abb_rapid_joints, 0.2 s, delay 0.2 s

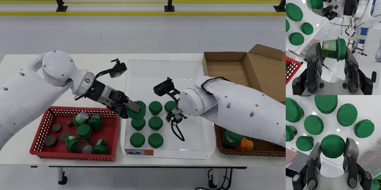R joints -3 -64 -10 -76 -2 18 55, 529 -86 99, 28 19 -94, 56 -83 -1, 59. L joints 14 -58 -19 -60 -40 -8 -78, 473 59 238, -20 -84 -51, -30 -45 84, 54. Camera 153 18 773, 57 2 -82, 1 -100 -2
T_ROB_R: MoveAbsJ [-3.5,-63.5,-9.6,-76.0,-1.6,17.6,54.6], vmax, fine, tool0;
T_ROB_R: g_MoveTo 59.3;
T_ROB_L: MoveAbsJ [14.4,-58.0,-18.6,-60.3,-39.5,-8.2,-77.8], vmax, fine, tool0;
T_ROB_L: g_MoveTo 53.8;

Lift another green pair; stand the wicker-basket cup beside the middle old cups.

T_ROB_R: MoveAbsJ [-3.5,-63.6,-9.6,-76.0,-1.6,17.6,54.6], vmax, fine, tool0;
T_ROB_R: g_MoveTo 48.3;
T_ROB_L: MoveAbsJ [14.1,-60.8,-18.8,-57.1,-41.0,-10.0,-79.6], vmax, fine, tool0;
T_ROB_L: g_MoveTo 43.4;
